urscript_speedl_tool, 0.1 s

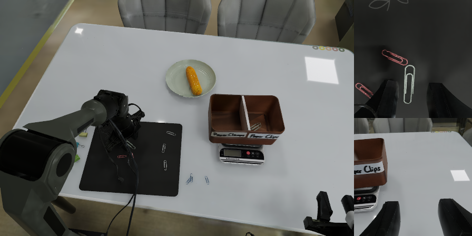R 352 556 128, 16 32 93, 99 -3 -16, 36. L -154 706 350, 2 100 2, 63 -3 78, 26. Camera 733, 0 85 53, 100 0 0

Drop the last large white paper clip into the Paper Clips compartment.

speedl(in_tool([0.000, 0.000, 0.000, 0.00, 0.00, 0.00]), a=5) # right
rq_move(145) # right
speedl(in_tool([0.007, 0.012, 0.014, -0.08, 0.08, -0.06]), a=5) # left
rq_move(197) # left
